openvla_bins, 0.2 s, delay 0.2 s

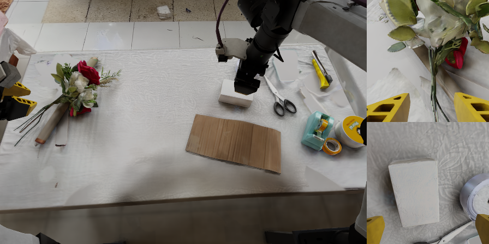R 171 -135 584, -9 32 95, 29 -90 33, 88. L -403 -61 537, 53 -7 85, 61 73 -32, 42. Camera 556, 3 -44 -90

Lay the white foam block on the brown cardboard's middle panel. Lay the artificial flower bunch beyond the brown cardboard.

128 128 128 127 129 129 236 128 129 128 128 128 128 114
